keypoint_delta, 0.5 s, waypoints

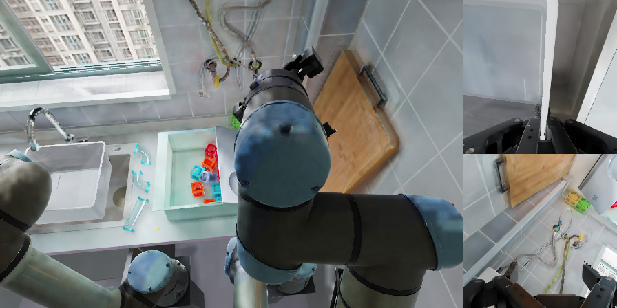R 68 346 378, 11 51 86, -77 58 -25, 88. L -830 955 494, 5 89 46, -99 12 -12, 4. Camera 1266, -2 84 54, 100 2 0

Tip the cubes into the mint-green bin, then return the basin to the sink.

R500500500 L499582500505499501496500500
